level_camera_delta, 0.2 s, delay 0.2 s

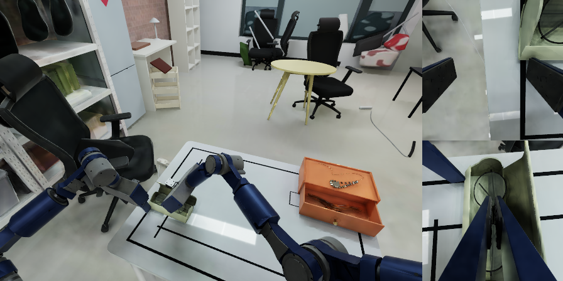R -149 616 455, -51 82 25, 44 0 90, 3. L -269 634 445, 11 97 23, 91 0 -41, 86. Base. Camera 654, 0 61 80, 100 0 0

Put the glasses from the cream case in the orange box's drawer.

R500472495500500500497 L500500500 B500500500
